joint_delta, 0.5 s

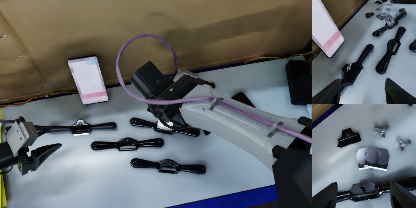R joints 32 114 81 -43 20 65, 387 -49 87, 38 -15 -91, -56 -82 -9, 57. L joints 31 118 74 -61 63 107, 354 269 111, 36 -82 -44, -92 -40 1, 49. Camera 112 50 739, 41 -8 -91, -19 -98 0

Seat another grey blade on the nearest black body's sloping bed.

R405591633362342503501 L500500500500500500499
